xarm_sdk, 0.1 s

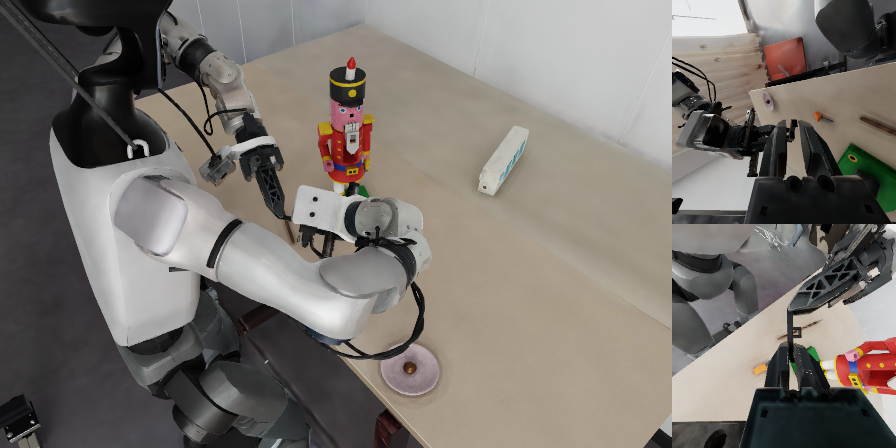R 210 -64 105, -21 81 -55, 58 56 60, 6. L 177 -27 116, -10 -78 -62, 22 59 -77, 14. Camera -66 -547 624, 40 61 -69, 83 -56 0
right.set_servo_cartesian([210.1, -64.2, 105.4, 132.9, -35.7, 166.0])
right.set_gripper_position(64)
left.set_servo_cartesian([177.2, -26.7, 115.5, -128.8, 6.4, 167.7])
left.set_gripper_position(150)

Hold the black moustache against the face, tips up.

right.set_servo_cartesian([210.2, -64.3, 105.4, 132.8, -35.7, 166.1])
right.set_gripper_position(0)
left.set_servo_cartesian([176.0, -26.0, 113.4, -129.2, 6.1, 167.7])
left.set_gripper_position(0)
